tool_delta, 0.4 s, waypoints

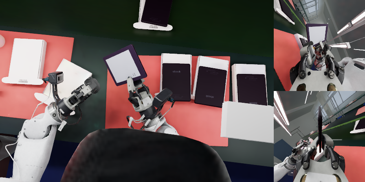R -20 801 192, -45 -30 84, 61 58 54, 9. L -147 814 174, 78 -23 58, -3 -94 -33, 32. Camera 1004, 0 98 18, 100 0 0

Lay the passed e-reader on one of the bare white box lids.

R502498501501500578491 L498503506496506502501
